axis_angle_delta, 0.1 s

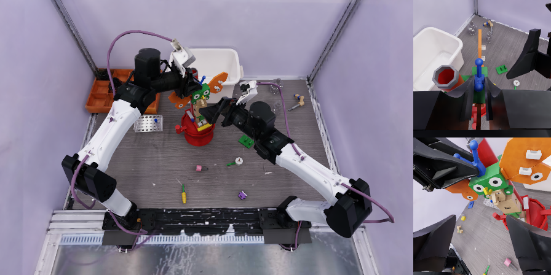R 306 -16 328, 73 68 -5, 53 -62 -58, 86. L 377 29 372, 46 -85 -26, -88 -48 0, 16. Camera -171 7 968, 49 -1 -87, -1 -100 0

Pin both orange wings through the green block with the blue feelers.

right position: 0.0 0.0 0.0; rotation: 0.77 0.64 -0.02 0.1; gripper: 8.6
left position: 0.1 0.2 0.0; rotation: -0.60 -0.47 0.65 0.7; gripper: 0.0
